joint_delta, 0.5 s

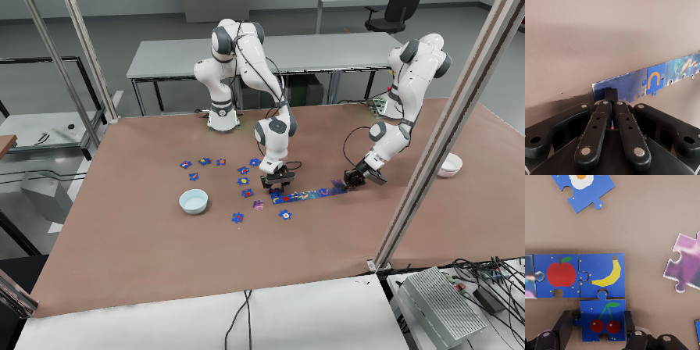R joints 23 34 -3 -114 4 149 13, 565 -308 14, 1 0 -100, 8 -100 0, 54. L joints -20 56 -22 -87 -29 157 -6, 588 7 16, 1 -57 -82, 1 -82 57, 0. Camera 1492 -486 987, -73 9 -68, 12 99 0

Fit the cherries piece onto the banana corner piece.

R500503500502500499500513 L498507501506500500500499
